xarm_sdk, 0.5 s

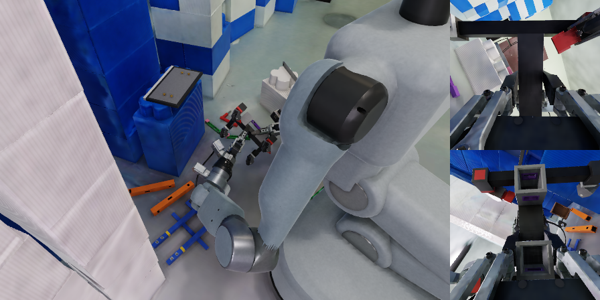R 339 1 258, 38 92 11, 46 -8 -89, 34. L 364 9 271, 30 -92 26, -46 10 88, 34. Camera -143 566 1000, 50 -44 -75, -66 -75 0
right.set_servo_cartesian([338.7, 1.0, 258.3, -83.0, -26.8, -25.8])
right.set_gripper_position(287)
left.set_servo_cartesian([364.2, 8.7, 270.9, 73.9, -23.0, 24.5])
left.set_gripper_position(285)

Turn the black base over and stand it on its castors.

right.set_servo_cartesian([338.2, 2.1, 256.2, -83.4, -26.7, -25.6])
right.set_gripper_position(0)
left.set_servo_cartesian([364.4, 9.2, 271.5, 73.7, -23.0, 24.6])
left.set_gripper_position(0)
